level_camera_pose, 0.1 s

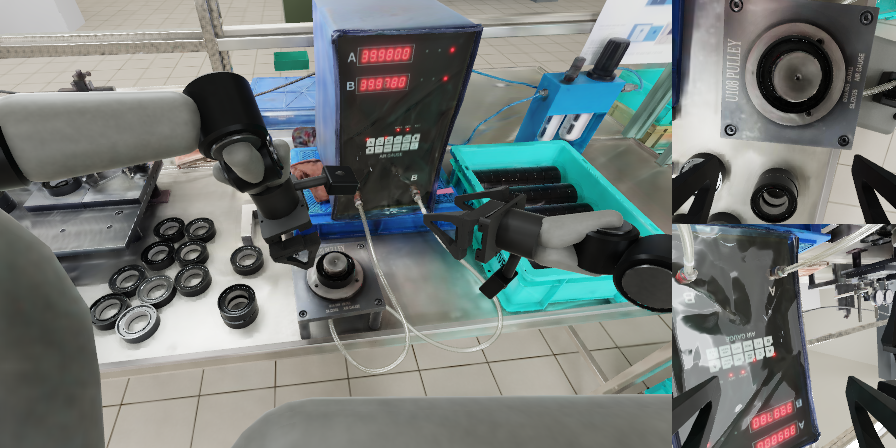R 168 344 370, -65 29 70, -76 -12 -64, 79. L -55 387 344, 24 97 8, 28 1 -96, 83. Base. Camera 564, 0 71 70, 100 0 0
R542586342435529570424488436079 L486597336524597508528501404083 B500500500

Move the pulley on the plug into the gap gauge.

R542586342435529570424488436080 L499594339525596510525503403084
